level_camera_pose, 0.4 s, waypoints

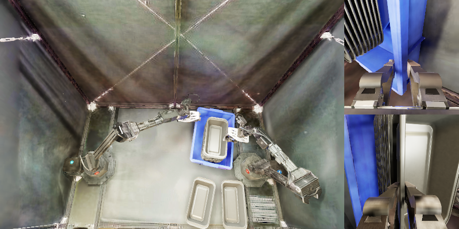R 318 1093 377, -49 86 9, -85 -50 15, 7. L 171 1161 539, 64 74 23, -77 61 18, 16. Camera 1239, 0 90 44, 100 -1 0
R580773344451586509415450515007 L543790385564574523423561518016

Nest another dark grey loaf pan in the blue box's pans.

R579774344450586507415449516000 L543790385564573523423561518000
